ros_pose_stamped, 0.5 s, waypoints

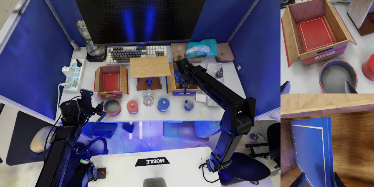R 466 -237 96, 42 -24 -88, -88 11 -46, 32. L 327 259 186, 76 -27 -59, -34 -94 0, 62. Camera 36 48 833, 44 -2 -90, -7 -100 -2
right_pose: {position: {x: 0.4659, y: -0.2368, z: 0.0957}, orientation: {x: -0.623, y: 0.741, z: -0.234, w: 0.089}}
right_gripper: {position: 0.0322}
left_pose: {position: {x: 0.3266, y: 0.2589, z: 0.1858}, orientation: {x: 0.878, y: -0.155, z: 0.446, w: 0.077}}
left_gripper: {position: 0.0618}

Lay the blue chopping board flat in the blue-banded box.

right_pose: {position: {x: 0.4639, y: -0.2357, z: 0.0673}, orientation: {x: -0.674, y: 0.735, z: -0.063, w: 0.027}}
right_gripper: {position: 0.0536}
left_pose: {position: {x: 0.3265, y: 0.2591, z: 0.1859}, orientation: {x: 0.878, y: -0.155, z: 0.446, w: 0.076}}
left_gripper: {position: 0.0616}
